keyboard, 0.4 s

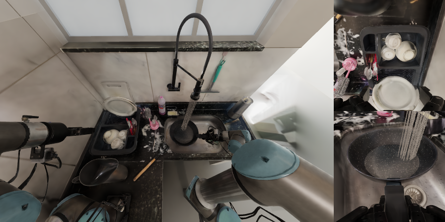R 333 826 299, -61 76 25, 31 -7 95, 37. L -403 429 188, -1 89 46, -100 0 -2, 88. Camera 853, 0 82 58, 100 0 0

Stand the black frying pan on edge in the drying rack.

R> a19 r93 i6 q6 l5 x37
